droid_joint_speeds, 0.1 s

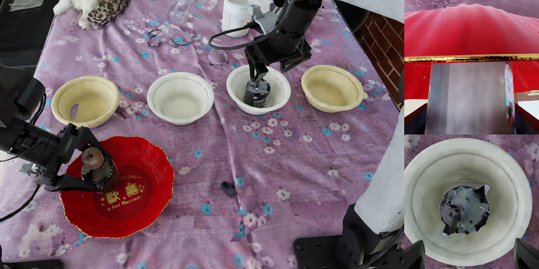R joints 14 107 90 -64 -1 -5, 373 -213 112, 14 5 -99, 33 -94 0, 76. L joints -11 81 39 -50 49 -84, 169 147 71, -16 -74 -66, 97 -25 5, 64. Camera -82 -6 557, 55 -8 -83, -9 -100 4

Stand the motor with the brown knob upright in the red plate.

[0.00, 0.00, 0.00, 0.00, 0.00, 0.00, 0.23, 0.03, 0.11, -0.03, 0.04, 0.02, 0.12, 0.76]
